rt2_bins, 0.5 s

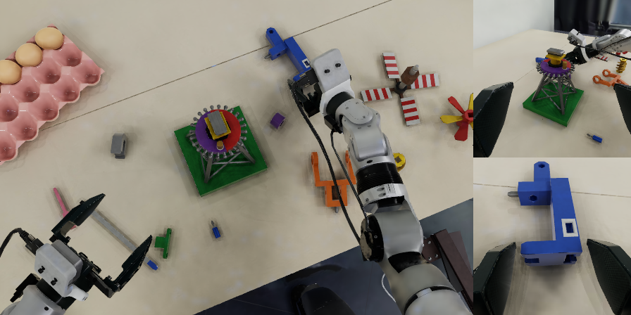R 464 -192 25, 85 16 -50, 18 -98 1, 56. L 283 161 194, 51 -86 -5, -86 -51 0, 81. Camera 141 53 829, 26 -9 -96, -33 -94 0

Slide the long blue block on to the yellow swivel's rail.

0 129 128 128 129 128 129 255 128 128 128 128 128 128 1
